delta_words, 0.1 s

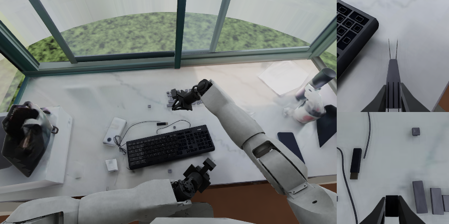R 36 772 464, -68 73 -7, -8 1 100, 16. L 163 787 140, 53 70 48, 69 -2 -72, 17. Base. Head 0 61. Camera 826, 0 87 49, 100 0 0

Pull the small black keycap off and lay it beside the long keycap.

R left 1 down 2 away 5 tipaway 0 close 16 L right 6 tipaway 1 cw 1 close 17 B500500500
